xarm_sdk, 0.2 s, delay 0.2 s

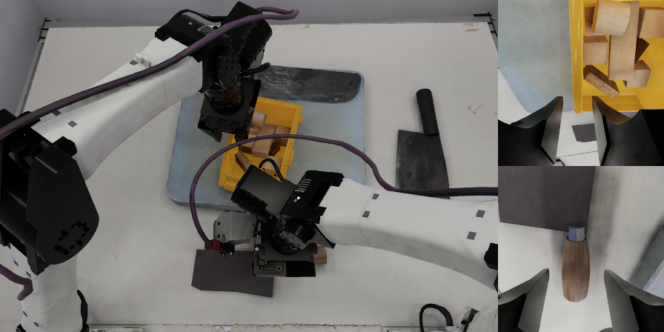R 164 -60 42, -2 15 -99, 100 3 -1, 61. L 358 63 127, 26 -7 -96, -25 -97 0, 35. Camera 1 8 736, 43 3 -90, 1 -100 -3
right.set_servo_cartesian([164.2, -59.6, 41.6, -179.2, -8.9, 91.5])
right.set_gripper_position(559)
left.set_servo_cartesian([358.3, 63.0, 126.6, 179.8, -15.3, -14.3])
left.set_gripper_position(326)

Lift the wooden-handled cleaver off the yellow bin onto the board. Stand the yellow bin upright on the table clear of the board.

right.set_servo_cartesian([163.3, -62.5, 21.4, -179.1, -9.0, 91.4])
right.set_gripper_position(557)
left.set_servo_cartesian([362.3, 63.5, 103.3, 180.0, -14.6, -14.9])
left.set_gripper_position(320)
